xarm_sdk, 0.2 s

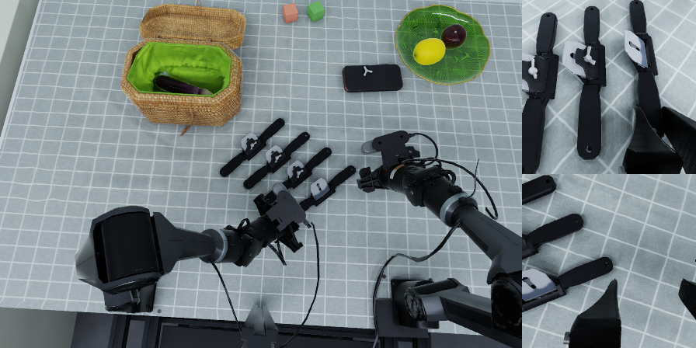R 279 -229 51, 42 8 -91, 32 -94 7, 68. L 174 -37 16, 45 -52 -73, -76 -65 0, 24. Camera -4 32 878, 30 1 -95, 5 -100 0
right.set_servo_cartesian([279.2, -229.2, 51.1, 175.7, -24.8, 20.6])
right.set_gripper_position(581)
left.set_servo_cartesian([173.8, -37.3, 16.1, -179.9, -43.2, -49.6])
left.set_gripper_position(201)

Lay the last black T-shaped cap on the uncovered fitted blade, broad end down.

right.set_servo_cartesian([300.2, -265.6, 53.5, 176.3, -16.8, 13.3])
right.set_gripper_position(594)
left.set_servo_cartesian([173.7, -37.4, 16.3, -179.9, -43.3, -49.6])
left.set_gripper_position(8)
